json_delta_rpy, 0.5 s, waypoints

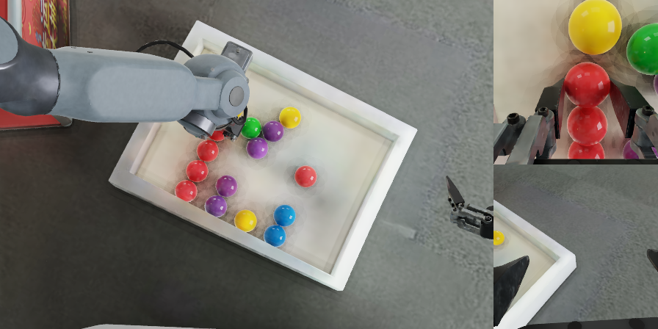R 310 -340 240, 79 21 -58, 27 -96 1, 101. L 400 55 47, 5 2 -100, -40 -91 -4, 38. Camera 122 -8 1188, 19 1 -98, 4 -100 0

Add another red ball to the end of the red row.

{"left": {"position": {"x": -0.3, "y": -0.8, "z": -1.5}, "rotation": {"roll": 0.0, "pitch": 0.0, "yaw": -0.2}, "grip": 0.49}}
